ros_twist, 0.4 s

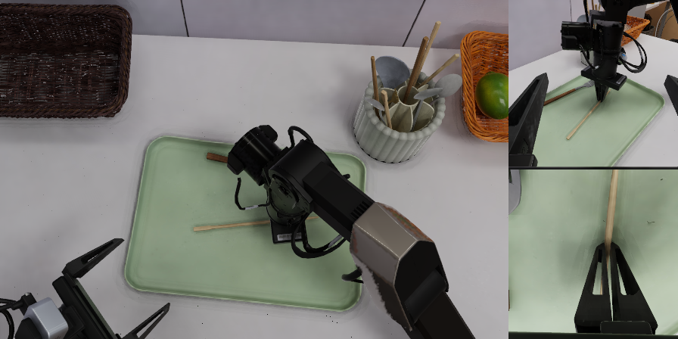R 305 -6 18, 2 5 -100, -99 -16 -3, 4. L 169 171 235, 66 -75 5, -76 -66 2, 96. Camera 71 27 925, 33 2 -94, 5 -100 0

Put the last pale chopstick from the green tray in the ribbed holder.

right_twist: {linear: {x: 0.000, y: -0.004, z: 0.053}, angular: {x: 0.05, y: -0.03, z: 0.00}}
right_gripper: {position: 0.000}
left_twist: {linear: {x: 0.000, y: 0.000, z: 0.000}, angular: {x: 0.00, y: 0.00, z: 0.00}}
left_gripper: {position: 0.096}
